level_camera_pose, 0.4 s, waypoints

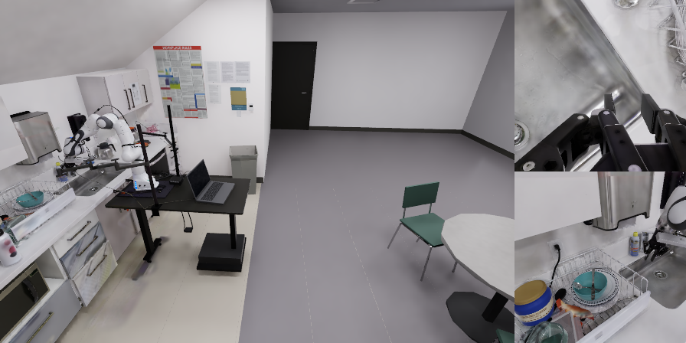R -1707 1043 2012, -25 95 -18, -63 -30 -71, 33. Camera 1231, 0 45 89, 100 0 0
R073761753475595482437470429033

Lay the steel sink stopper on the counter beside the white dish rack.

R066793787477597498435483426033
